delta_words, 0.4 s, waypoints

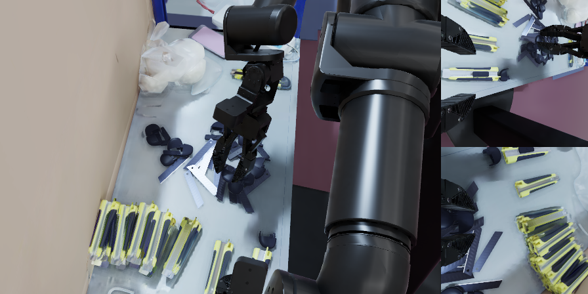R 18 1040 659, -29 87 -40, -81 0 58, 35. L 57 994 382, 20 68 71, 96 1 -27, 60. Camera 1107, 0 82 57, 100 0 0

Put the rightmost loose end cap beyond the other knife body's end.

R left 3 down 10 near 109 ccw 20 close 15 L right 0 tipaway 0
